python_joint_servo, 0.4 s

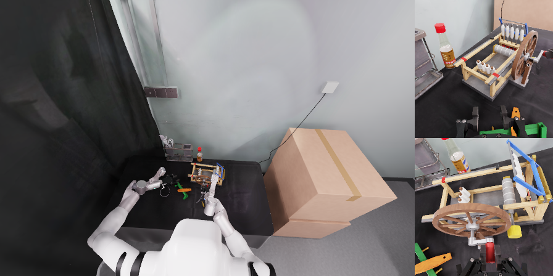R joints 17 5 -39 -106 61 36 -67, 494 -19 124, 78 11 -62, -6 -97 -24, 13. L joints -37 56 48 -76 -48 4 -41, 537 216 130, 54 -75 -38, -81 -59 0, 35. Camera -54 -29 1213, 69 3 -73, 7 -100 3
right.servo_j([0.293, 0.090, -0.685, -1.847, 1.067, 0.630, -1.168])
right.gripper.move(0.013)
left.servo_j([-0.639, 0.970, 0.833, -1.328, -0.833, 0.066, -0.715])
left.gripper.move(0.035)

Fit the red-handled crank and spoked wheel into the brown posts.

right.servo_j([0.288, 0.102, -0.692, -1.832, 1.058, 0.613, -1.141])
right.gripper.move(0.000)
left.gripper.move(0.036)
